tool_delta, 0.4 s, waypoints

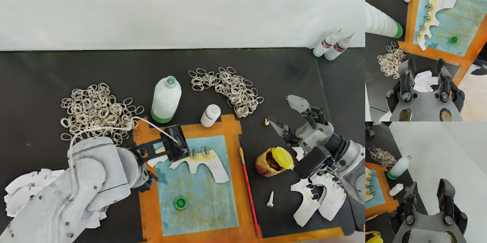R 305 617 265, -83 -8 55, 40 -77 49, 53. L 34 747 162, 36 90 26, 38 11 -92, 52. Camera 885, 14 93 34, 99 -15 0

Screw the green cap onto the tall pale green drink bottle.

R537492524518536460499 L519562541481488534499
